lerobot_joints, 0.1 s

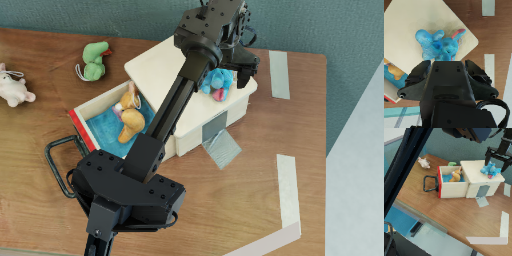R joints -17 39 -39 2 89 -14, 428 -117 158, -2 0 -100, -3 -100 0, 55. Camera 17 -140 882, 41 6 -91, 15 -99 0
{"j1.pos": -16.6, "j2.pos": 38.6, "j3.pos": -38.5, "j4.pos": 2.3, "j5.pos": 89.4, "j6.pos": -13.8, "grip.pos": 98}

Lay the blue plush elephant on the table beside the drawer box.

{"j1.pos": -16.1, "j2.pos": 38.5, "j3.pos": -34.7, "j4.pos": 2.1, "j5.pos": 85.3, "j6.pos": -13.4, "grip.pos": 78}
